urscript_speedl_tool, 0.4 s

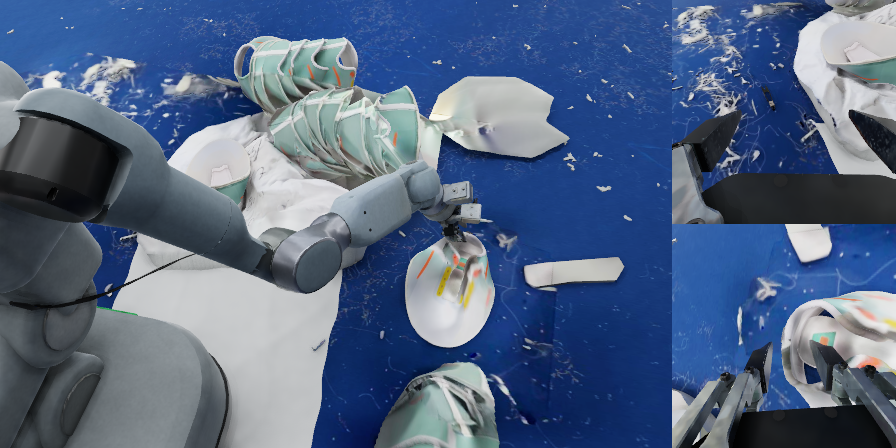R 344 932 654, 56 82 14, -12 25 -96, 41. L -655 828 681, 24 60 77, 95 1 -30, 101. Camera 1053, 1 81 59, 100 -1 0

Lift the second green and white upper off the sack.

speedl(in_tool([-0.001, -0.002, 0.032, 0.01, 0.02, -0.01]), a=5) # right
rq_move(154) # right
speedl(in_tool([0.000, 0.000, 0.000, 0.00, 0.00, 0.00]), a=5) # left
rq_move(0) # left
